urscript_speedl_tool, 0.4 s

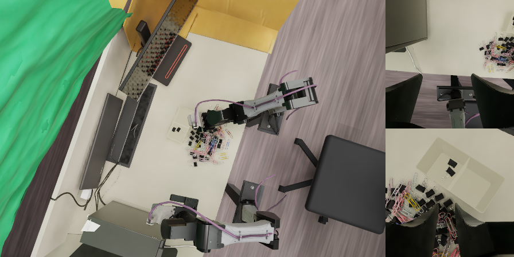R 20 1393 96, -79 58 -20, -20 5 98, 28. L -38 1151 -231, -44 89 11, 25 0 97, 87. Camera 1461, 0 100 6, 100 0 0

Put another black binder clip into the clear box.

speedl(in_tool([-0.030, 0.000, 0.017, 0.01, -0.06, -0.01]), a=5) # right
rq_move(173) # right
speedl(in_tool([0.000, 0.000, 0.000, 0.00, 0.00, 0.00]), a=5) # left
rq_move(0) # left
